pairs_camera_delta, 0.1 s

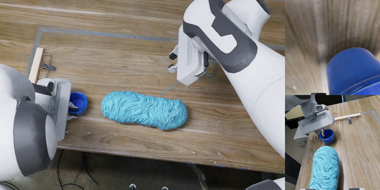R 87 -94 867, -63 39 67, 10 -82 57, 34. L -234 59 1037, 62 20 76, 9 -98 18, 10. Camera 1040, 0 -37 -93

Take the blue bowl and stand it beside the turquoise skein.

R: rotation rx=+0.1 ry=+0.0 rz=+0.0 grip=+1 | L: position x=-1 y=-3 z=+13 rotation rx=+1.5 ry=+0.2 rz=-0.1 grip=-10
